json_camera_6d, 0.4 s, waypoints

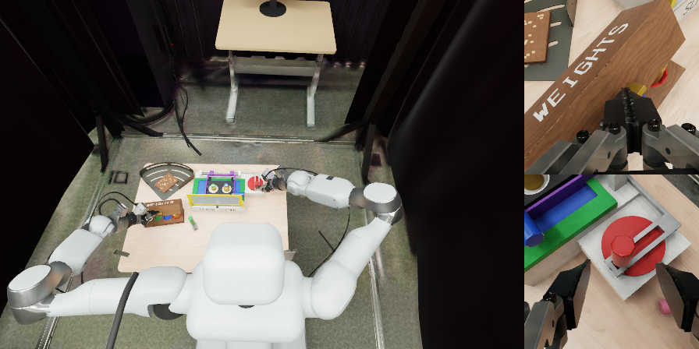R -3 47 1401, -49 5 87, 65 -65 40, 54. L -496 182 1341, 40 -6 91, 76 57 -30, 0. Camera 1366, 2 -51 -86
{"right": {"position": [-0.003, 0.047, 1.401], "rotation": [-0.589, -0.757, -0.282, 0.646, -0.651, 0.399], "gripper": 0.054}, "left": {"position": [-0.496, 0.182, 1.341], "rotation": [0.503, -0.820, -0.275, 0.764, 0.570, -0.303], "gripper": 0.000}}

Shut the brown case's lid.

{"right": {"position": [-0.003, 0.047, 1.401], "rotation": [-0.588, -0.758, -0.282, 0.647, -0.650, 0.399], "gripper": 0.055}, "left": {"position": [-0.494, 0.232, 1.357], "rotation": [0.474, -0.821, -0.317, 0.768, 0.562, -0.308], "gripper": 0.000}}
